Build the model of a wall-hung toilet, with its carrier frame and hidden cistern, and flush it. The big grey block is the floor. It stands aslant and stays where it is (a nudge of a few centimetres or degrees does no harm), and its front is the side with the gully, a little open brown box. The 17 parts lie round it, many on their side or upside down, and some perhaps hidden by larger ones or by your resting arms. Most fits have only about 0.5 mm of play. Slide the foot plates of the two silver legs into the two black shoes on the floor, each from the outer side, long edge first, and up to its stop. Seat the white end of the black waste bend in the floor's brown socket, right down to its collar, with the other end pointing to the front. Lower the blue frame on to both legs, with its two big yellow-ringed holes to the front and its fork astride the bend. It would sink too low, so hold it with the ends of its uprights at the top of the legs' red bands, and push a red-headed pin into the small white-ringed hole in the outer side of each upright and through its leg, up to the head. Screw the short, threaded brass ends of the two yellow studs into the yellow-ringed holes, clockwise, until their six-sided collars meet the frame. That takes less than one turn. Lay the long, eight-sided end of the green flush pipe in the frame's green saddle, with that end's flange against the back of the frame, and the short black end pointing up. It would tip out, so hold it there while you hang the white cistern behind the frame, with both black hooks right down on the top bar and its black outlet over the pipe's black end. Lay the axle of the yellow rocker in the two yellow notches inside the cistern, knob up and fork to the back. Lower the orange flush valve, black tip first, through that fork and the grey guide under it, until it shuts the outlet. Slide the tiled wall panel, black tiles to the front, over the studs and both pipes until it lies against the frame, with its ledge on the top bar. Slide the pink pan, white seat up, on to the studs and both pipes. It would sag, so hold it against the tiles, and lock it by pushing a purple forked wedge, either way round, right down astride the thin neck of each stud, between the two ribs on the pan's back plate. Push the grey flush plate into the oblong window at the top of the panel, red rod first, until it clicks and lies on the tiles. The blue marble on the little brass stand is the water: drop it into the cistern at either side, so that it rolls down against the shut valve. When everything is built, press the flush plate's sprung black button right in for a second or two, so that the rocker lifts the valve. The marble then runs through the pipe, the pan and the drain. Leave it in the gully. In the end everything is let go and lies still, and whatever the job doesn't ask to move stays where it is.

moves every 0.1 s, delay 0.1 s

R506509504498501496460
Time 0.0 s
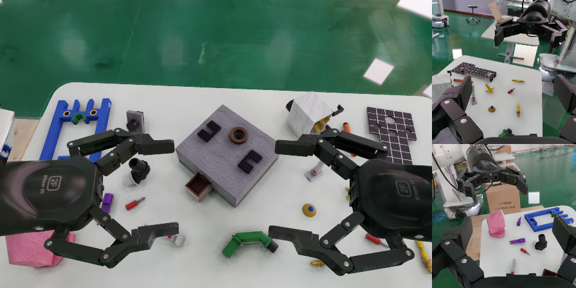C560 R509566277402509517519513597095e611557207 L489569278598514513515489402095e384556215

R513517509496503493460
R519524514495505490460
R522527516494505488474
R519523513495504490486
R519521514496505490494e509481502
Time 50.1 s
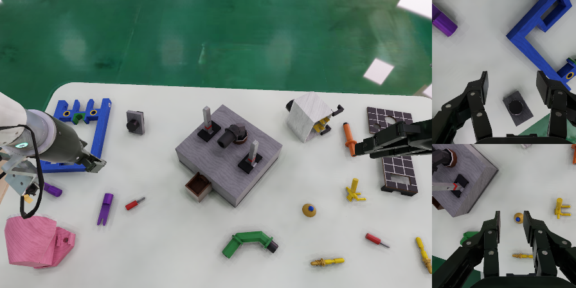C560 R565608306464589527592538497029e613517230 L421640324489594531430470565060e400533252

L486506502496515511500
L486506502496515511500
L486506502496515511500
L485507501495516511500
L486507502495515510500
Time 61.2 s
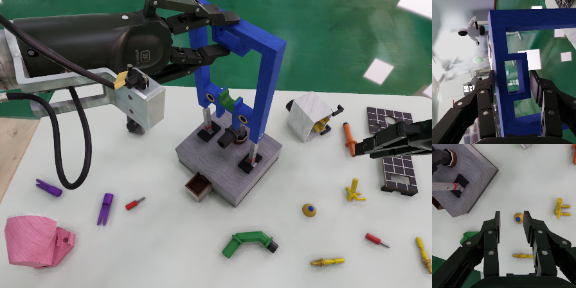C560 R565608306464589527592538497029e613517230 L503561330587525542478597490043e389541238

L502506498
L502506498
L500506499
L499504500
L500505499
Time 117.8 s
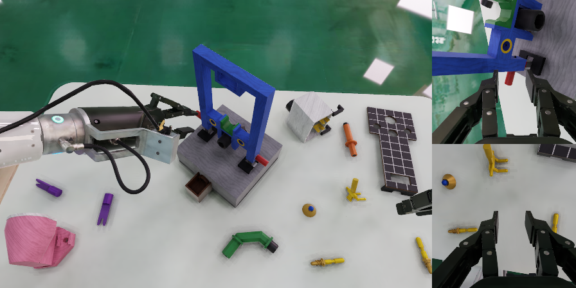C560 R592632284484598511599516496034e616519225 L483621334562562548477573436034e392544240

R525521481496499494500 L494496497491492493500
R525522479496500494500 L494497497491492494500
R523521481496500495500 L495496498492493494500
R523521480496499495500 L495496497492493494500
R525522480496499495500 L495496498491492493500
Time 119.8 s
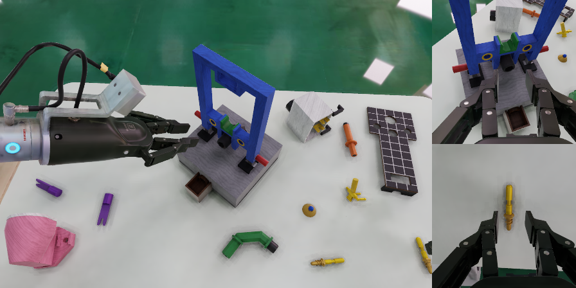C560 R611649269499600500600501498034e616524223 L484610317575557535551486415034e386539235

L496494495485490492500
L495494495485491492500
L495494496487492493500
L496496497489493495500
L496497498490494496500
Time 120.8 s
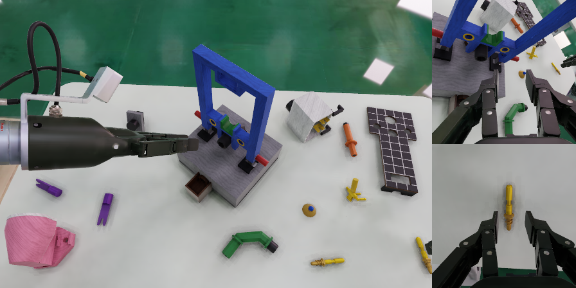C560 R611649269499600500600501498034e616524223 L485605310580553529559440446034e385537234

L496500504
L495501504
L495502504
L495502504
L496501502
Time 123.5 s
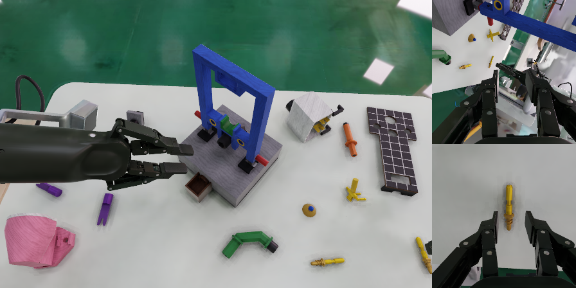C560 R611649269499600500600501498034e616524223 L486594297587546517535417544034e383532233

L500492492482494495500
L500491492483494495500
L502491492483494495500
L502491492482494495500
L501491493482494496500
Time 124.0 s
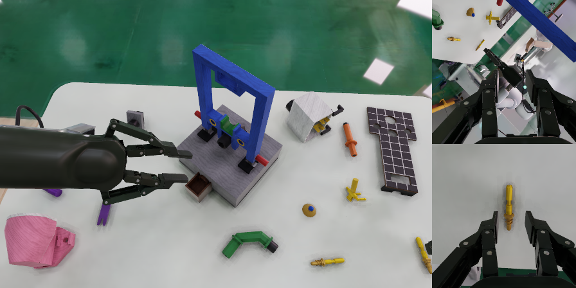C560 R611649269499600500600501498034e616524223 L486591292589543512522434572034e383531234

L501491492483494496500
L501490492483494496500
L500492492482494496500
L501491493482495496500
L501491492482495496500
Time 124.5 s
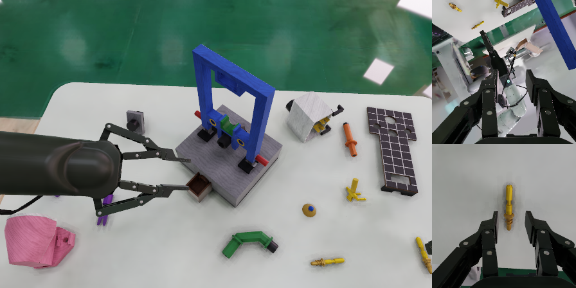C560 R611649269499600500600501498034e616524223 L486588288591541508509461592034e383530233

L502491492482495496500
L502492492483495497500
L501493494486496497500
L501493495489497498500
L501494496489497498500
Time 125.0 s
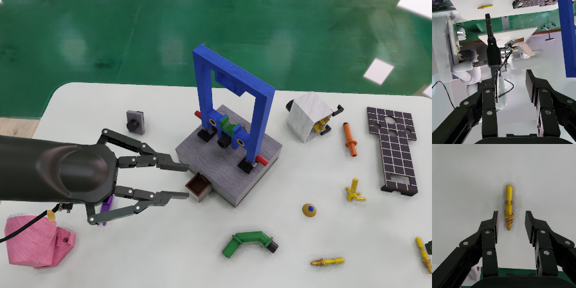C560 R611649269499600500600501498034e616524223 L487585284593538504500490599034e383529234

L501493495488497498500
L500494495488497498500
L501495498493498499500
L501497500
L501498501
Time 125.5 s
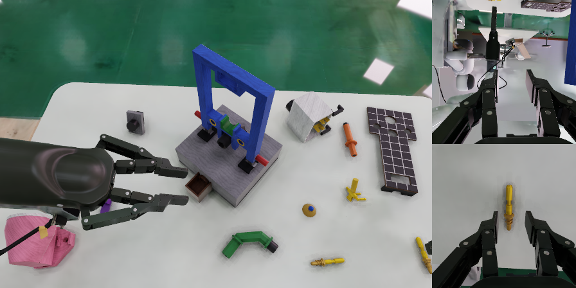C560 R611649269499600500600501498034e616524224 L487583282593536502496507600034e383528234

hold
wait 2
R499509500
R499516500500500499500
R499513499
R500511498
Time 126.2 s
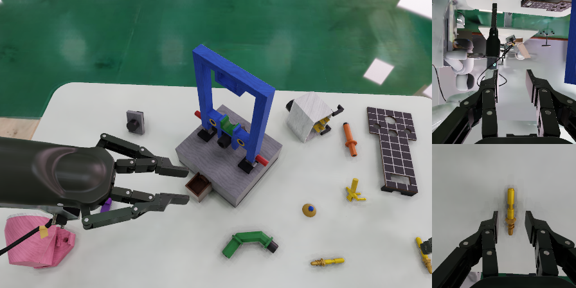C560 R611652270499600501600501498034e616525224 L487582282593536502495507600034e383528234

R500512499
R501512499
R501508499
R501507499
R502508499
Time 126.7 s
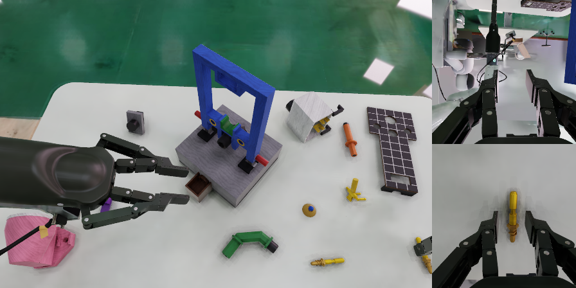C560 R610657269499600501600501498034e615528225 L487582282593536502495507600034e383528234

R502508499
R501508499
R500506499
R501503499500500499466
R501501500500500499466
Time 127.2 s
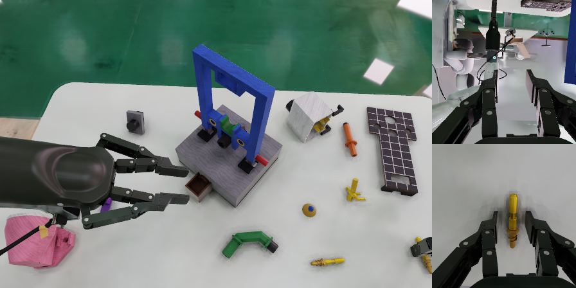C560 R610660269499600500600501498028e615529226 L487582282593536502495507600034e383528234

R501501500500499500477
R501500500500499500491
R501500500500500500491
R501500500500500500491
hold
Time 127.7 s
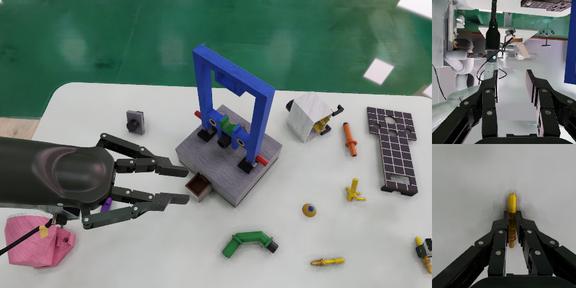C560 R610660269500600500600500498010e615529226 L487582282593536502495507600034e383528234

hold
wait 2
R500487500
R499474500
R488466503500494501491
R476464506500489503491
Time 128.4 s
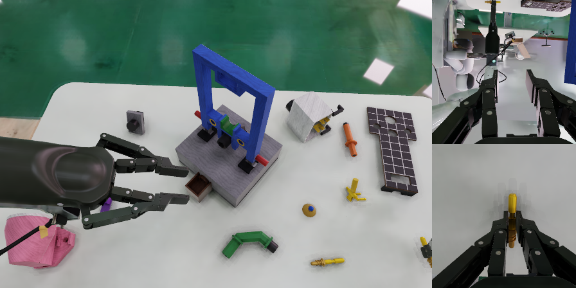C560 R609654268499600499600501500010e615526225 L487582282593536502495507600034e383528234

R469469508501486504491
R468476508501486504491
R472483505500488503491
R471483505501487503491
R468482505501486504491
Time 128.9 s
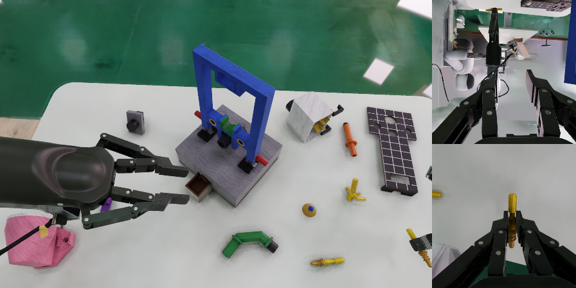C560 R596642271494600499597506523010e615521227 L487582282593536502495507600034e383528234

R471483506501488504491
R471483506501488504491
R468481505501486504491
R470483505501487504491
R471483505501487503491
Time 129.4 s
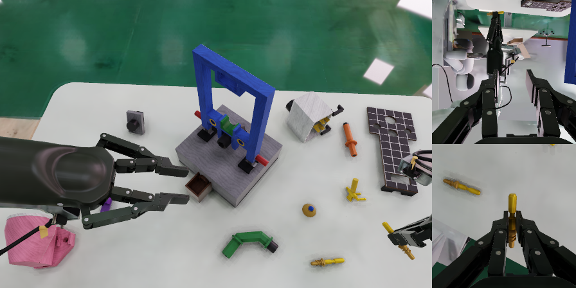C560 R581633273487599498589512545010e613519230 L487582282593536502495507600034e383528234

R469482504502486503491
R470482505502487504491
R471483504502488504491
R470482504502487504491
R471483504502487504491e491487511
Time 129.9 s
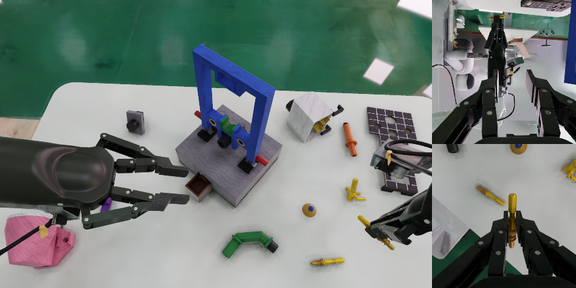C560 R566625275481598498575516564010e610516235 L487582282593536502495507600034e383528234

R471483505502488504491e490485511
R468480507503487504491
R470482507503488503491
R471483504503487503491
R469482504503486504491
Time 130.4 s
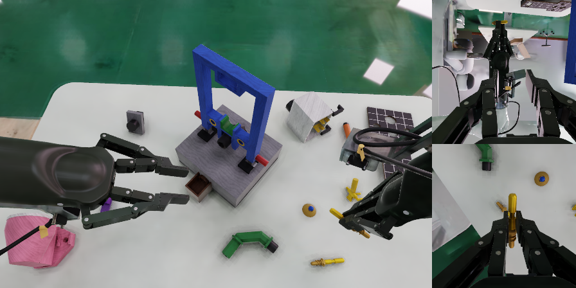C560 R552617278475597497558517579010e605511240 L487582282593536502495507600034e383528234

R471483504503488504491
R471483504503488504491
R469482503503487504491e487485510
R471483503503488504491e487484509
R471481506504488504491
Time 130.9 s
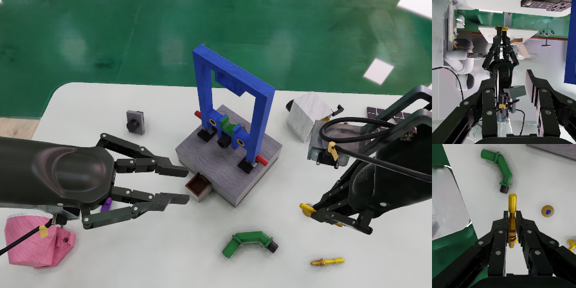C560 R537609279469595495537516591010e600507245 L487582282593536502495507600034e383528234

R469481506504487504491
R471484504504488503491
R471484503504488503491
R469482503504487504491
R471483503504488504491
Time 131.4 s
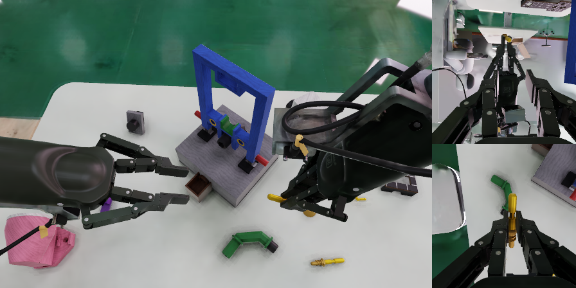C560 R522600282464593495516511598010e593503249 L487582282593536502495507600034e383528234

R474485502504490503491e487488505
R476487501503491503491e488487504
R478487503503492503491
R483490503503494502491
R488493501502496501491
